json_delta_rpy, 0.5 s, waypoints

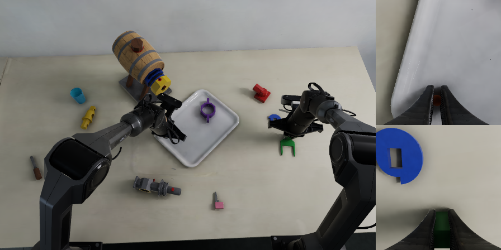R 367 -349 15, 1 0 -100, -12 -99 0, 14. L 394 58 17, 23 -14 -96, -51 -86 0, 9. Camera 2 -4 857, 44 -1 -90, -3 -100 0

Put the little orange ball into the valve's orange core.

{"right": {"position": {"x": 3.1, "y": 9.7, "z": 28.8}, "rotation": {"roll": 0.7, "pitch": -1.8, "yaw": 1.3}, "grip": 0.00}, "left": {"position": {"x": -2.5, "y": 5.6, "z": 19.4}, "rotation": {"roll": -0.2, "pitch": 1.4, "yaw": 1.8}, "grip": 0.00}}
